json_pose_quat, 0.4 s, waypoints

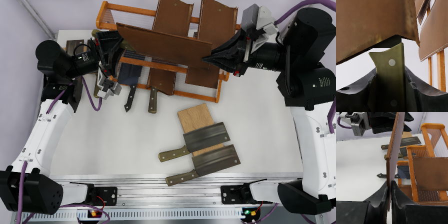R 338 -88 447, 24 97 -10, 97 -23 5, 5. L 434 125 389, 31 -95 6, 5 -4 -100, 32. Camera 56 15 885, 31 -2 -95, -1 -100 1
{"right": {"position": [0.338, -0.088, 0.447], "rotation": [0.399, -0.572, -0.473, -0.538], "gripper": 0.005}, "left": {"position": [0.434, 0.125, 0.389], "rotation": [0.129, -0.097, 0.679, -0.716], "gripper": 0.032}}

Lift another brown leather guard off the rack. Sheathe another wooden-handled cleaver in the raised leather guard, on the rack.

{"right": {"position": [0.337, -0.067, 0.450], "rotation": [0.404, -0.555, -0.486, -0.540], "gripper": 0.000}, "left": {"position": [0.422, 0.109, 0.399], "rotation": [0.131, -0.092, 0.677, -0.719], "gripper": 0.000}}
